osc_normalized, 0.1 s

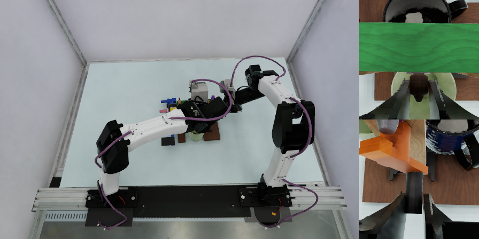R 340 -148 129, -6 86 -51, 100 7 -1, 12. L 292 -37 178, 79 6 -61, 7 -100 -1, 14. Camera -185 7 961, 50 2 -87, 0 -100 -3

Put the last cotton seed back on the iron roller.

[0.000, 0.000, 0.000, 0.000, 0.000, 0.000, 1.00, -0.007, -0.006, 0.006, -0.004, -0.014, 0.000, 0.39]
